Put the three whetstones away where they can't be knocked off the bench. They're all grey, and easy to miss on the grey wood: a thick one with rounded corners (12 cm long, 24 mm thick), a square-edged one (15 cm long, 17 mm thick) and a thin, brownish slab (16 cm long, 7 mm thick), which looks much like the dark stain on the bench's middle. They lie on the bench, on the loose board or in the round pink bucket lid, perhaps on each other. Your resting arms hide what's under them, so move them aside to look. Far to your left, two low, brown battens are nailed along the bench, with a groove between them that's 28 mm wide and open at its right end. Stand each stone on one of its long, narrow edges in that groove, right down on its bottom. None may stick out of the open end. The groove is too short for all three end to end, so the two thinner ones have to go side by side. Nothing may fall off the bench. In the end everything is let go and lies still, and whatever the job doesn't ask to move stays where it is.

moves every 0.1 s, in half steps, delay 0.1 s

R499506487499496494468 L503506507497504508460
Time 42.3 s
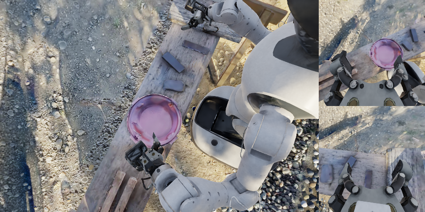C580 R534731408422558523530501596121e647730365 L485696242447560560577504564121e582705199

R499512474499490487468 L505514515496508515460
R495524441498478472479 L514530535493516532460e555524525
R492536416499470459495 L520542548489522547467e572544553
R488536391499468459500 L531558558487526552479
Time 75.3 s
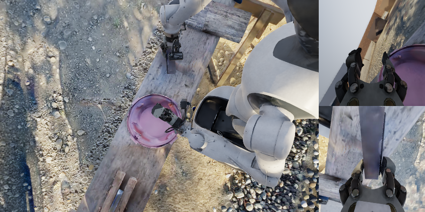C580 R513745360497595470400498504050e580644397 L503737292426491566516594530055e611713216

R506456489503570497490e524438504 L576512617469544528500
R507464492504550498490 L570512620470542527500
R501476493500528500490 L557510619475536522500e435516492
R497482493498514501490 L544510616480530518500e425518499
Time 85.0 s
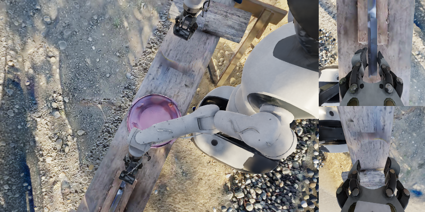C580 R527721377486596475410499544072e604624411 L465763212474577442410501543026e557716270

L502510504
L502510504
L500510504
L500512504
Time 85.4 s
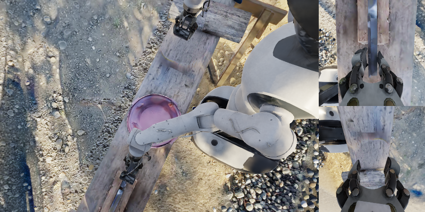C580 R527721377486596475410499544072e604624411 L465764212474578443410501543026e557715272

L501510502
L503510501e496492515
L502510499e497492517
L502512505
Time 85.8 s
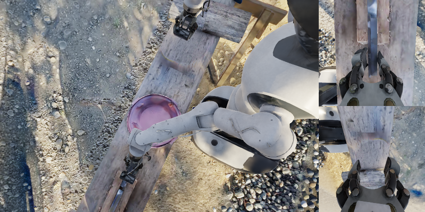C580 R527721377486596475410499544072e604624411 L465766212474578443410501543026e556715273

L502510504
L502506504
hold
hold
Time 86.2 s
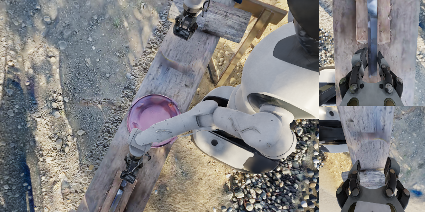C580 R527721377486596475410499544072e604624411 L465767212474578443410501543026e556714273

hold
L497502493
L492500482
L487498466
L482498460
L480500452
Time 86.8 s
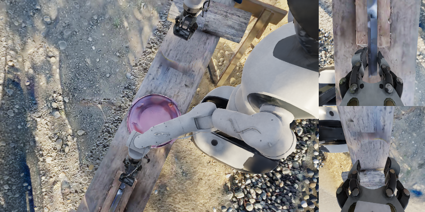C580 R527721377486596475410499544072e604624411 L463767208474578443410501543026e553714271

L477498445
L474496439e463486471
L473496440e462482469
L475496441
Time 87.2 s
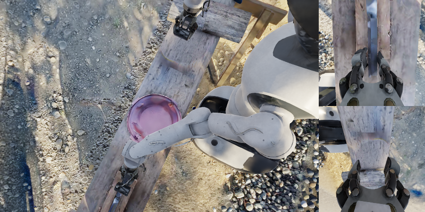C580 R527721377486596475410499544072e604624411 L458768198474578443410502543026e547712264

L475496441
L475498441
L473498442
L482504456
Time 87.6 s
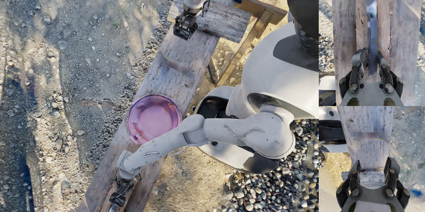C580 R527721377486596475410499544072e604624411 L453768185474578443410502543026e540709256

L489508470
L494508487
L498502495
hold
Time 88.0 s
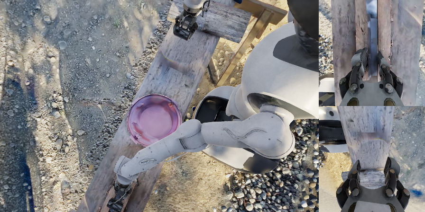C580 R527721377486596475410499544072e604624411 L451769182474578443410502543026e538707251

hold
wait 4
L500498500500500500531
L501498502500500500531
L501498502500500500525
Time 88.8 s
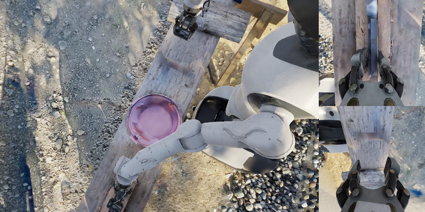C580 R527721377486596475410499544072e604624411 L451768181474578443410501543039e538707251

L502500505500502500507
L505486511
L508474514
L513444529
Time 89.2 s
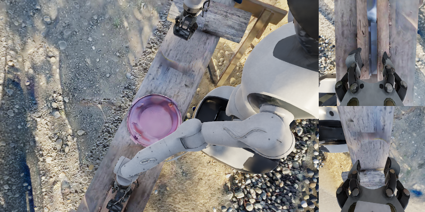C580 R527721377486596475410499544072e604624411 L451765181473577442410501543055e539708253

L520418544
L519422551
L521438550
L517464538
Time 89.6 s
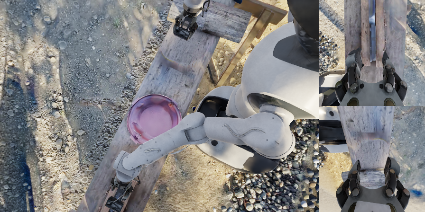C580 R527721377486596475410499544072e604624411 L455750189473577442410501543055e542709260

L511478528
L507496515
L503506512
L503508507
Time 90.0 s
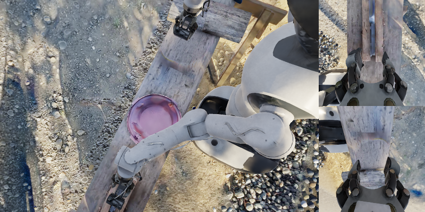C580 R527721377486596475410499544072e604624411 L456745192473577442410501543055e543710263

L503508507
L503508507
L503508507
L503508507
L502506504
L501504502
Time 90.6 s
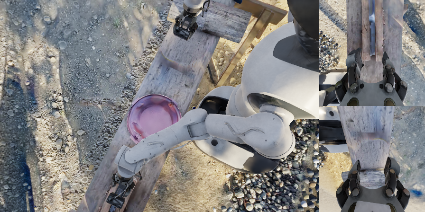C580 R527721377486596475410499544072e604624411 L456745193473577443410501543055e543710263

hold
hold
hold
hold
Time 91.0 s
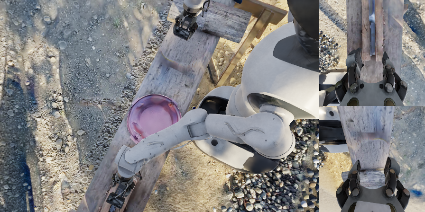C580 R527721377486596475410499544072e604624411 L456745193473577443410501543055e543710263

hold
hold
hold
hold
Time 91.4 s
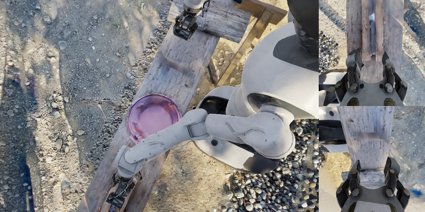C580 R527721377486596475410499544072e604624411 L456745193473577443410501543055e543710263

hold
hold
hold
hold
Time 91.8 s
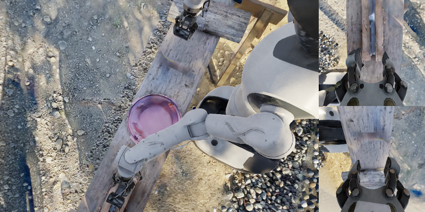C580 R527721377486596475410499544072e604624411 L456745193473577443410501543055e543710263

done
